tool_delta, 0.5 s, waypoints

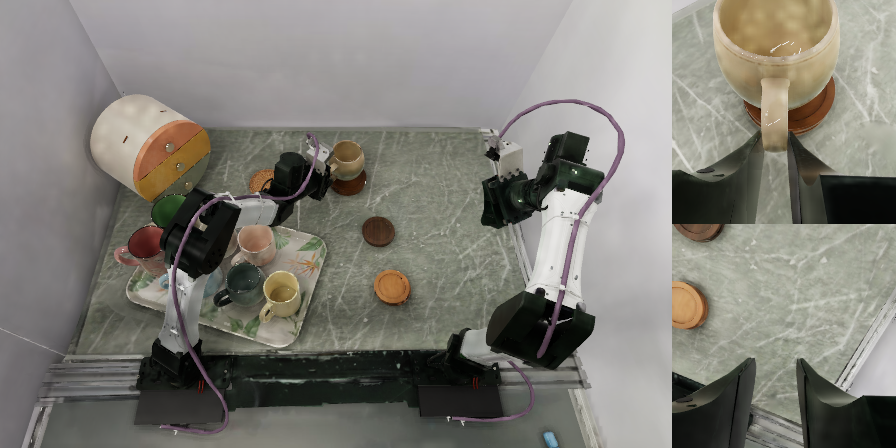R 363 712 460, -27 83 50, 89 1 47, 32. L 8 875 672, 61 32 73, 77 -2 -64, 16. Camera 958, 3 86 51, 100 -4 0

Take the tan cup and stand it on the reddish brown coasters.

R500500500500500500499 L489505499498499501514
